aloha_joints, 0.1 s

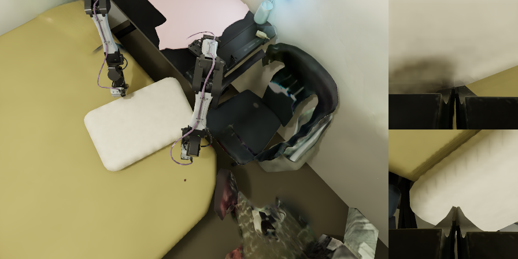R joints -147 149 86 -27 16 -5, -342 -526 148, -15 23 -96, -59 76 27, 0. L joints -131 181 118 19 1 0, -395 -83 37, -48 -53 -70, -74 67 1, 0. Camera -538 -662 1111, 25 11 -96, 65 -76 8
[-2.287, 3.160, 2.056, 0.326, 0.016, 0.002, 0.00, -2.566, 2.597, 1.498, -0.474, 0.279, -0.087, 0.00]

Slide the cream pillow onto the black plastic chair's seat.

[-2.240, 3.241, 2.202, 0.407, 0.006, 0.004, 0.00, -2.566, 2.597, 1.498, -0.474, 0.279, -0.087, 0.00]
